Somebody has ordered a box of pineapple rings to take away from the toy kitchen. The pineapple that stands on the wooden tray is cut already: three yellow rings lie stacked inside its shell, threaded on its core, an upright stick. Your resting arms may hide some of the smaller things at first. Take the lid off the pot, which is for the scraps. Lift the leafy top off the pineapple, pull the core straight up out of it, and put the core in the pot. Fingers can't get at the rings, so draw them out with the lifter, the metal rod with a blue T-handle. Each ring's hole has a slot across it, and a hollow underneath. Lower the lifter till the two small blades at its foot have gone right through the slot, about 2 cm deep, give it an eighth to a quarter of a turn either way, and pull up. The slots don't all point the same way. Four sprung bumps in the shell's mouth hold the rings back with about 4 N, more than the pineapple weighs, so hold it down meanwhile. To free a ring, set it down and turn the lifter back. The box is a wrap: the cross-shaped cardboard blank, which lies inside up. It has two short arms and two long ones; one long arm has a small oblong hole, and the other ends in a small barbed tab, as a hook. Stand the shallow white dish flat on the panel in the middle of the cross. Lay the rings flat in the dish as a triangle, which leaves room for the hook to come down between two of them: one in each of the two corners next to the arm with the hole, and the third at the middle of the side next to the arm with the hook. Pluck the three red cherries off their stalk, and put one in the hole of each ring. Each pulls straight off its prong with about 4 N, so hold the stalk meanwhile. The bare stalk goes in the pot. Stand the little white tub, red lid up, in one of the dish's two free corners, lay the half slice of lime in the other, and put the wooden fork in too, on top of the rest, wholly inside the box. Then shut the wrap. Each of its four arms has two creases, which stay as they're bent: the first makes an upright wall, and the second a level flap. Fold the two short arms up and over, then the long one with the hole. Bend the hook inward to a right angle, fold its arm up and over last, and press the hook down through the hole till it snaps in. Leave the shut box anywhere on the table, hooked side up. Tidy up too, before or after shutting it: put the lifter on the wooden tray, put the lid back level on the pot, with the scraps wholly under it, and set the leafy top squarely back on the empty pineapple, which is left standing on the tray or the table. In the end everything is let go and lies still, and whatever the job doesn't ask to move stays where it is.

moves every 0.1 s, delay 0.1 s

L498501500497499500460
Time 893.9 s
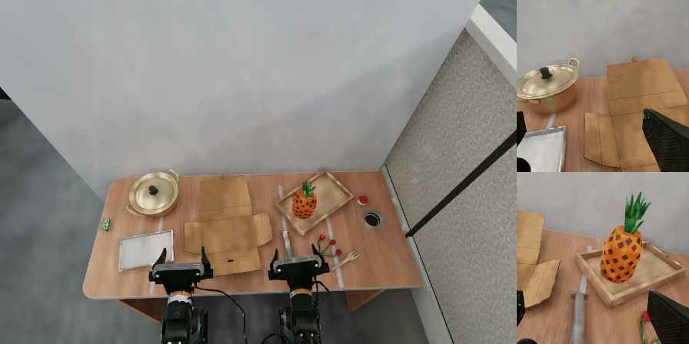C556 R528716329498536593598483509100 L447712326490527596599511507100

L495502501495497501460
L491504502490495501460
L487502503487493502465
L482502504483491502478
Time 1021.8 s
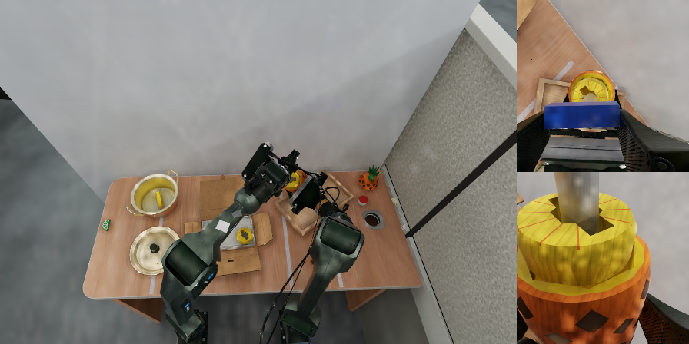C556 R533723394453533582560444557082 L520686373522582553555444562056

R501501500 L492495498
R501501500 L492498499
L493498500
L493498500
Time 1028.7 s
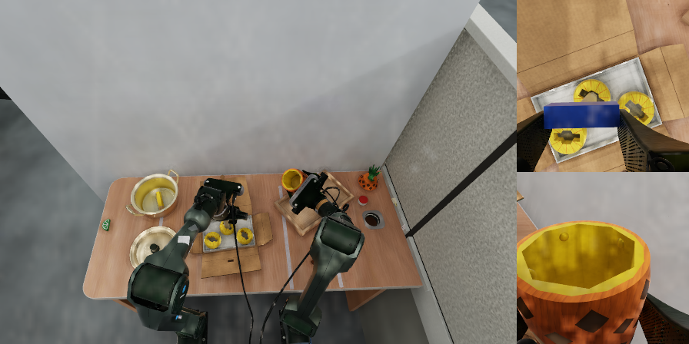C556 R534723394453534582560444557082 L473721356507597523596500473056

L502498500500525499490
L502499500500524499490
L502499500499524499490
L503499500499521498490
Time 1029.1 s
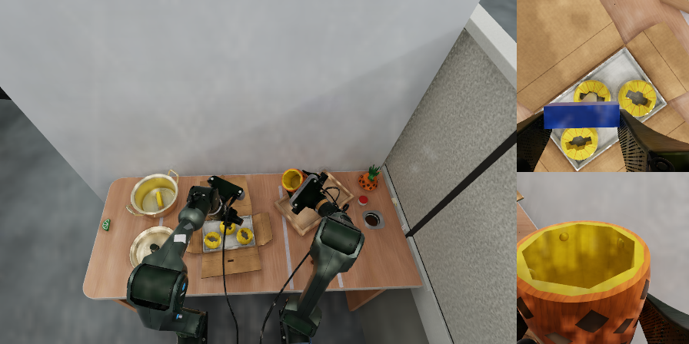C556 R534723394453534582560444557082 L472720356513597522585500447056

L503499500498518498490
L503500499498511498490
L503500499498505499490
L504500499
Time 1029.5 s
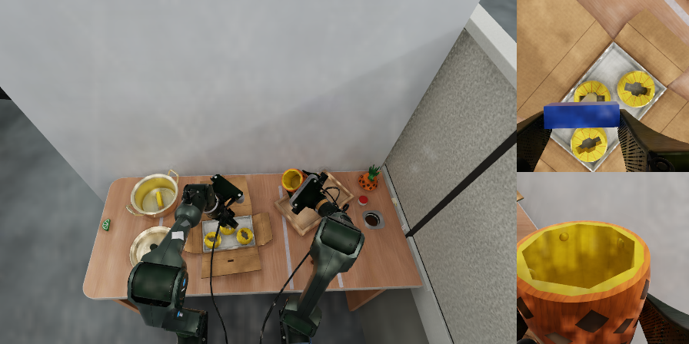C556 R534723394453534582560444557082 L472720356517597519576500435056

L504500499
L504500499
L503500499
L503500499
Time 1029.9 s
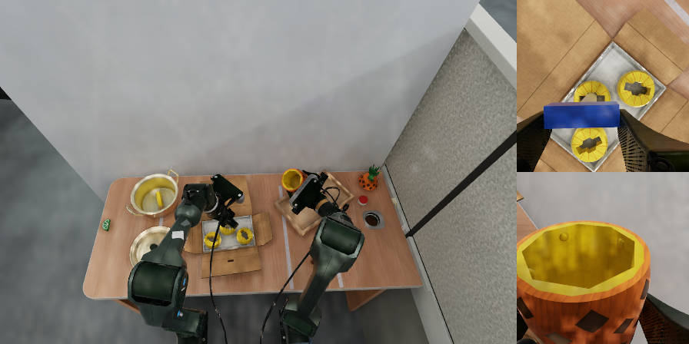C556 R534723394453534582560444557082 L472720356517597519576500434056

L503500499
L502499499
hold
hold
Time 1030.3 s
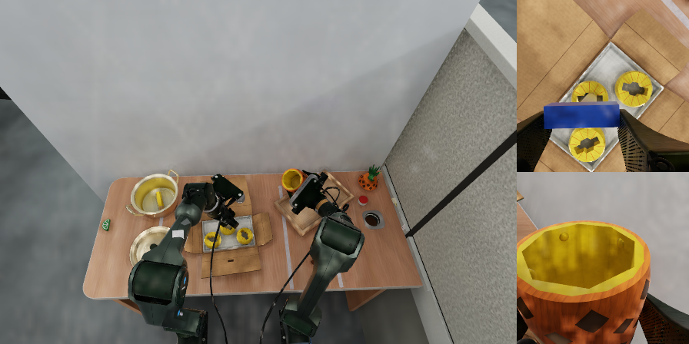C556 R534723394453534582560444557082 L473720356517597518576498435056

hold
hold
R504500500500503503490 L500494500
R508500501499506505490 L500488500
R514501502498512509490 L500480500
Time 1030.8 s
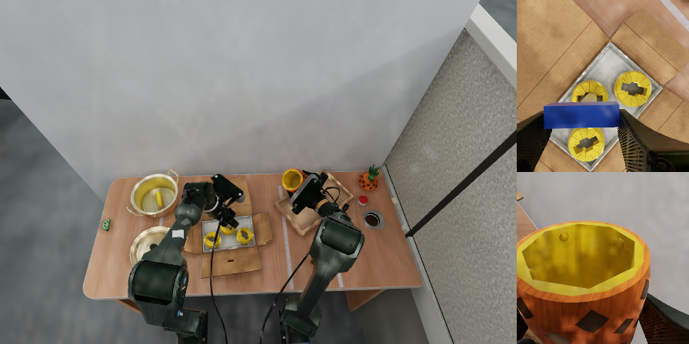C556 R534723394454533583561444556082 L473719356518597517576498435056

R519503502498517512490 L499474499
R522505502497519513490 L499470499
R524505502497520514490 L498470499
R525506502496521514490 L497480498
